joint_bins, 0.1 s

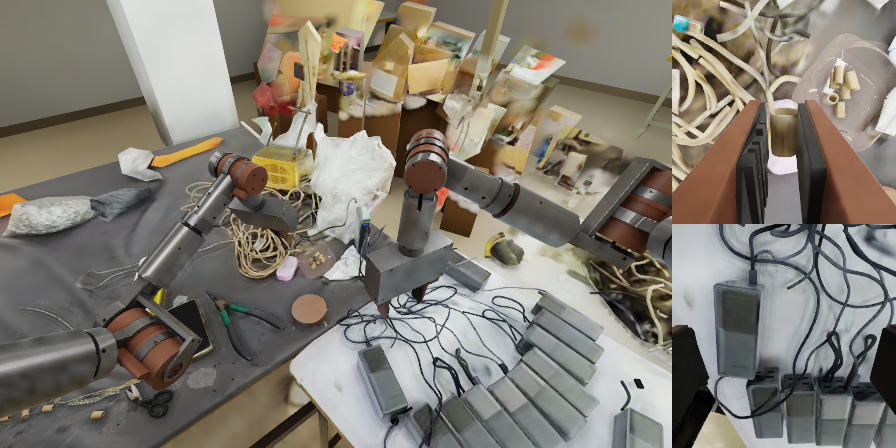R joints -19 77 32 -85 67 113 48, 520 -125 178, 0 0 -100, 44 -90 0, 72. L joints -137 -103 108 -69 -5 91 -15, 784 139 132, 35 -23 -91, -38 -92 9, 11. Torso joints 503. Base. Camera 152 0 691, 76 -1 -65, -2 -100 -1

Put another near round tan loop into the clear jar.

128 128 128 128 128 128 128 255 129 126 137 133 123 120 122 0 128 128 128 128
